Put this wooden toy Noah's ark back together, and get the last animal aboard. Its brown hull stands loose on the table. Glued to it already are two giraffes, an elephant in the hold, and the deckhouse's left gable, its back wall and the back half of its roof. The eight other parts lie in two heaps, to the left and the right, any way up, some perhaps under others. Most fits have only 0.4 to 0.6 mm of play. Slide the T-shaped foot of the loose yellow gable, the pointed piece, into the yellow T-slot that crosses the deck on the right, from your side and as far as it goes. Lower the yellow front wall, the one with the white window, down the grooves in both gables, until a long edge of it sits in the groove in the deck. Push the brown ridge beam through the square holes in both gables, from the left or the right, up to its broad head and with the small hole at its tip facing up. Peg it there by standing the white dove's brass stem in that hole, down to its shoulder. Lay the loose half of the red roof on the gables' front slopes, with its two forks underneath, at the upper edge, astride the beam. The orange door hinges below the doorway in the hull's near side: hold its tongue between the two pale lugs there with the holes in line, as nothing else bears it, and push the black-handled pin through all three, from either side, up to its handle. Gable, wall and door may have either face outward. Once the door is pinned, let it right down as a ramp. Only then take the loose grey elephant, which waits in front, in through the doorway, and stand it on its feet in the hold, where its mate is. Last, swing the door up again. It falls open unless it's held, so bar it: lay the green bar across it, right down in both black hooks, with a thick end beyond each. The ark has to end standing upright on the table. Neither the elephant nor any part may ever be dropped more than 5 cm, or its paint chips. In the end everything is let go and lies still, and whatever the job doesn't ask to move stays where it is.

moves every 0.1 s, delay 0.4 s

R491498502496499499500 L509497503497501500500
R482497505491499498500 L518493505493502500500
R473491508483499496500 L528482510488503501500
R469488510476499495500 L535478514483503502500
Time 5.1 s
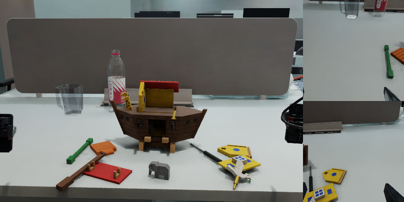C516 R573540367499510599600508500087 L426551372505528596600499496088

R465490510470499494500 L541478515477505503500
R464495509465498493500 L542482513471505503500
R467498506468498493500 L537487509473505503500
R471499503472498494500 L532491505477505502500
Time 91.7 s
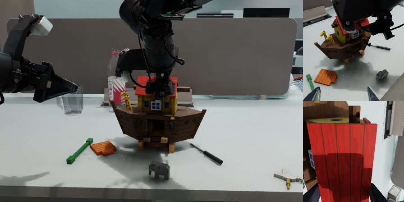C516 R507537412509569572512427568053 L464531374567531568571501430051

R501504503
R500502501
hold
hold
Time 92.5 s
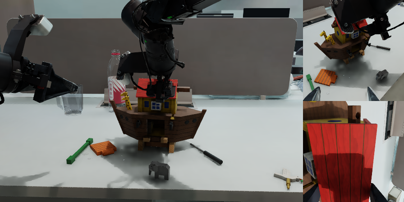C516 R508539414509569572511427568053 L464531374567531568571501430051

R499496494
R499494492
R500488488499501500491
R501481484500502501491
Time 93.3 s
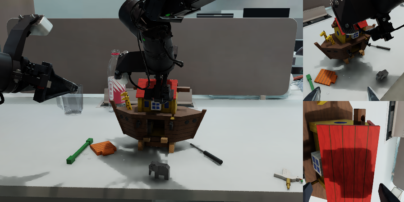C516 R507538412508570571512428569072 L464531374567531568571501430051

R552519479479529512485
R550521481479532512490
R545521482479535512485
R541521482479536512489
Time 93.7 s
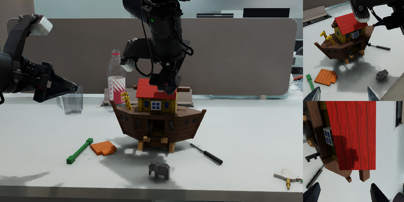C516 R514534403513577562528437573054 L464531374567531568571501430051

R540521482479537511494
R538519482479537511500
R537518483479538510500
R537517483479538509500
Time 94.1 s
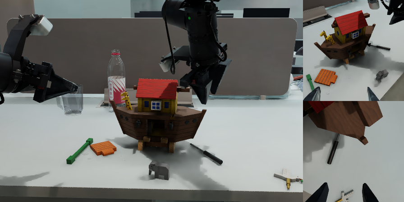C516 R534541399519592533566463565035 L464531374567531568571501429051

R537518482479538508500
R537518481479538507500
R537519481480536506500
R536521481481534505500
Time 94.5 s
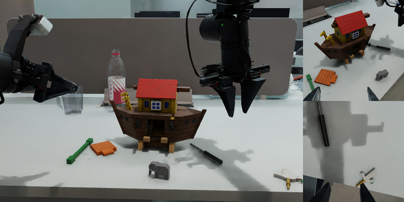C516 R550550395513599501594487530033 L464531374567531568571501429051

R530522482483528504500
R523523483486523504500
R510521486491513503500
R501521490495506502500
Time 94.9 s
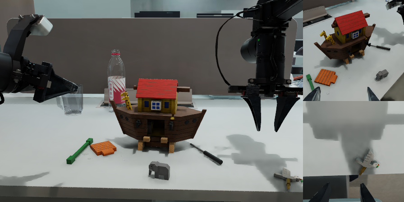C516 R567558391498597476599498484033 L464531374567531568571501429051

R496515493497502501500
R497511494
R497504495
R498500495
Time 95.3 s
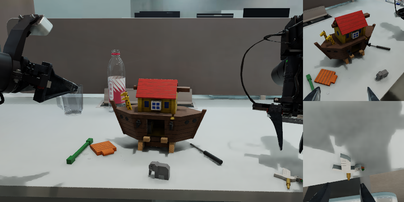C516 R577568386488593465591497460033 L464531374567531568571501429051

R498498494
R498498494
R498498494
R498498494
